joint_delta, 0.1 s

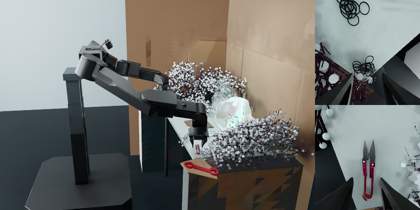R joints -64 31 57 -31 -4 78 20, 544 -348 28, 3 17 -98, 98 -18 0, 43. L joints 47 -47 -55 66 57 -32 -75, 471 368 29, 2 -2 -100, -71 -71 0, 48. Camera 138 -1757 787, 13 93 -34, 99 -13 0

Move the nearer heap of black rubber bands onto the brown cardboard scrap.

R500500500500500500500499 L545516437453488420523501
